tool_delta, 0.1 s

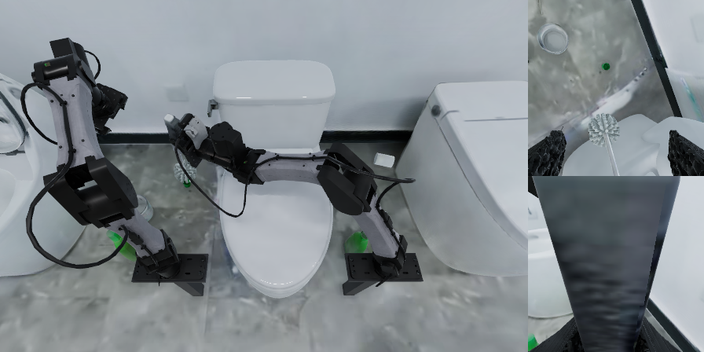R -246 604 494, -90 8 43, 43 -4 90, 26. L -414 565 533, -15 90 40, 42 -31 85, 70. Camera 1228, 0 85 52, 100 0 0

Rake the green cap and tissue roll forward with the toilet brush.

R597512434496510515474 L503496497502501502500
